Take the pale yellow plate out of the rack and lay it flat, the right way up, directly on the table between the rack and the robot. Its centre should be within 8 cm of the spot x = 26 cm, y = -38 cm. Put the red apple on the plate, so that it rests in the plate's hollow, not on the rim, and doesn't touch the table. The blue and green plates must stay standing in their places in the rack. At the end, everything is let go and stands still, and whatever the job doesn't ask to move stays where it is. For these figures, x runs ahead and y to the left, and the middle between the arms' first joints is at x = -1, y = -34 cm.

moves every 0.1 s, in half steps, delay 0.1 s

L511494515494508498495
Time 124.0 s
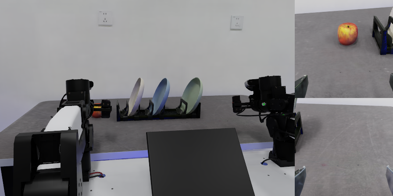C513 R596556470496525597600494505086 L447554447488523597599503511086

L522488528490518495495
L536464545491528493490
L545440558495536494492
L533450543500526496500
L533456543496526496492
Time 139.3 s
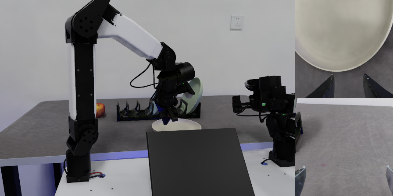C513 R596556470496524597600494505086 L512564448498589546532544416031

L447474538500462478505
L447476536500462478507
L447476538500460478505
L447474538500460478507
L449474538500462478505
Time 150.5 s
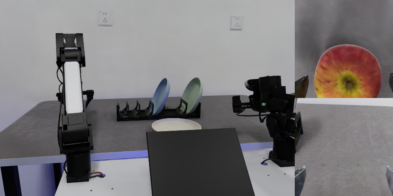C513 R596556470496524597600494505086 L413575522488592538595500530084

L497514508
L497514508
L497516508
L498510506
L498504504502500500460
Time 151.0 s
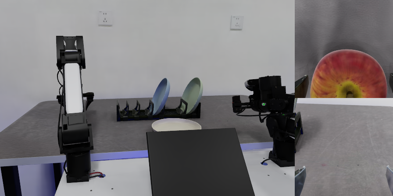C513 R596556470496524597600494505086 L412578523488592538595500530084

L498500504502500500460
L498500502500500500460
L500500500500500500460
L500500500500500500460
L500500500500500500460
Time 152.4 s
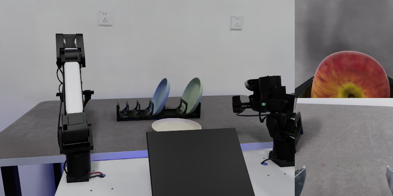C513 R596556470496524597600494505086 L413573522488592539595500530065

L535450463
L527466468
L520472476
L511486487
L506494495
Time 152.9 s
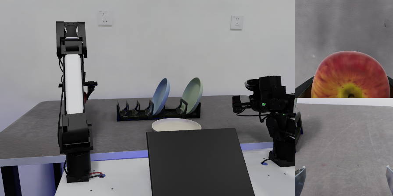C513 R596556470496524597600494505086 L419562515488591539596500529065

L502498496
L502498496
L502498498
L502496498
L502498498
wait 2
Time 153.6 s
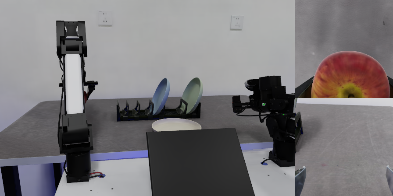C513 R596556470496524597600494505086 L419562515488591539595500530065

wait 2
L524494482500508500490
L547490464500514500490
L560484459502520500490
L559484461502520500490
L558486459502520500490
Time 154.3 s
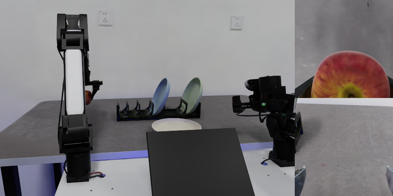C513 R596556470496524597600494505086 L429560506491592539598500521065

L541490471502516500490
L542490473502516500490
L549490464502518500490
L560486457502520500490
L542488473502514498490
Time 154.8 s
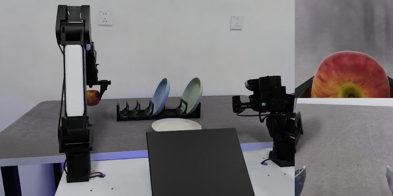C513 R596556470496524597600494505086 L441558496496592540600501508065

L542492473502514498490
L553494464500518500490
L566490459500522500490
L544492474502514500490
L544496474500514498490
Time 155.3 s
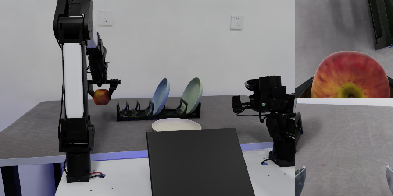C513 R596556470496524597600494505086 L453555489501591541600501496065

L557496471500516498490
L569494466500520498490
L548496474500514500490
L548500476500514500490
L558500475500516500490
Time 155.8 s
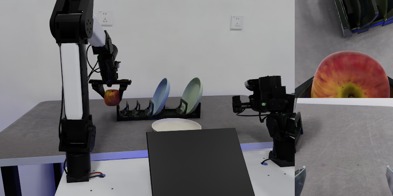C513 R596556470496524597600494505086 L466555482506591540599501483065

L571498472500518498490
L548498480500512498490
L550502484500512498490
L562504483500514500490
L574504480500518500490
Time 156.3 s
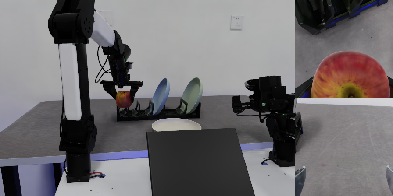C513 R596556470496524597600494505086 L479555477511591539596500472065

L549504486500512498490
L549508490500512500490
L561508491502514500490
L577508488502518498490
L553502494502510498490
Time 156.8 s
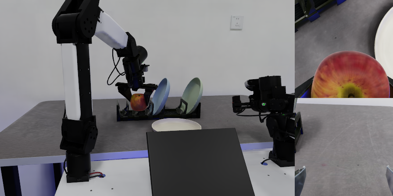C513 R596556470496524597600494505086 L496557472517592536590500457065

L552502496502510498490
L562502497502514498490
L577506492500518498490
L554502497502512498490
L554504497502512498490
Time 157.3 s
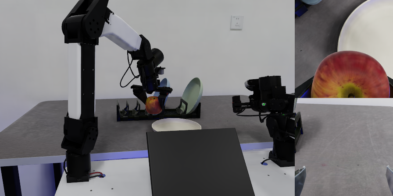C513 R596556470496524597600494505086 L509559470520592534585500448065

L565506495502514498490
L579510491500518498490
L552504496500512498490
L544518498502508498490
L544532500502508498490
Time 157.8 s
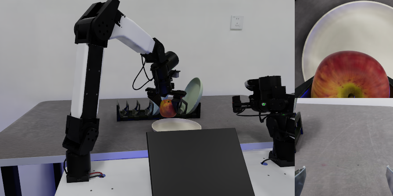C513 R596556470496524597600494505086 L523562468524592532579500439065

L544534498502510498490
L526534500500506498490
L514534501
L508534501
L508526501
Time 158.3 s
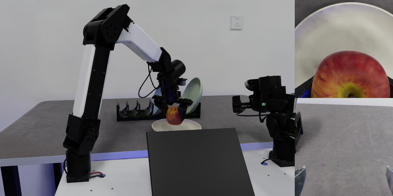C513 R596556470496524597600494505086 L528570467525592531577500436065

L506520501
L504518500
L504518500
L504518500
L502518500
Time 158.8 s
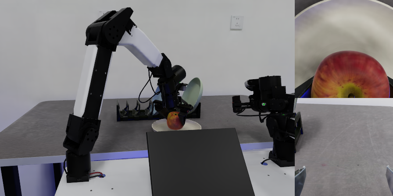C513 R596556470496524597600494505086 L529575467526591531576500436065

L502516500
L502510502
L502506502
L502504502
L502504500
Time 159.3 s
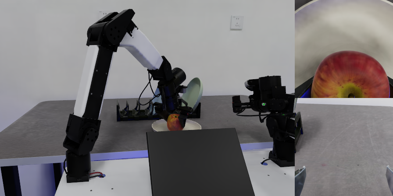C513 R596556470496524597600494505086 L529577467526591531576500436065

hold
hold
L500502500500502500521
L500502500500502500521
L500500500500502500517
hold
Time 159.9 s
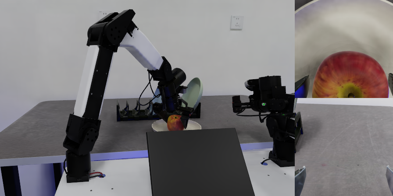C513 R596556470496524597600494505086 L529577467526591531576500435083

hold
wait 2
L491476491
L483450483
L474416472
L469398463
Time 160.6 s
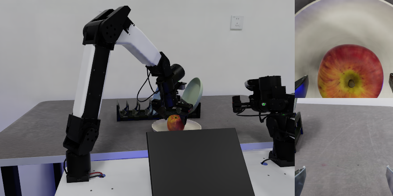C513 R596556470496524597600494505086 L527571465526591531576500435084

L471398463
L475410466
L484450479
L493482489
L498496498
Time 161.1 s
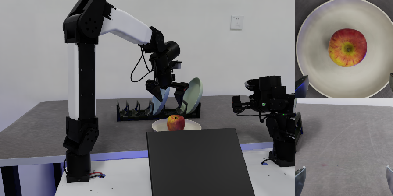C513 R596556470496524597600494505086 L522552459527591531575500434084

L502496500
L502496500
L502496500
L502494500
L502496500
hold
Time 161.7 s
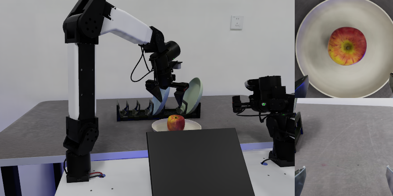C513 R596556470496524597600494505086 L522552458526592530576500435084

hold
hold
hold
hold
hold
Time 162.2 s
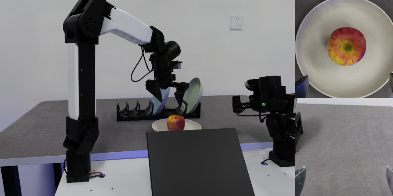C513 R596556470496524597600494505086 L522552458526591530576500435084

hold
hold
hold
hold
hold
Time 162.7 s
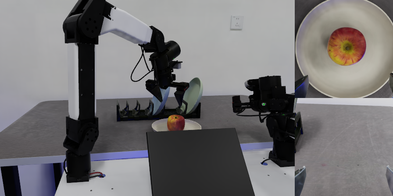C513 R596556470496524597600494505086 L522552458527591530576500435084

hold
hold
hold
hold
hold
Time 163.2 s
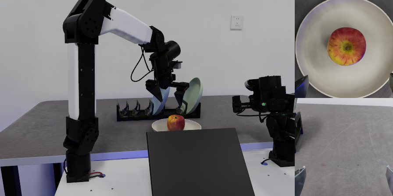C513 R596556470496524597600494505086 L522552458527591531576500435084

done
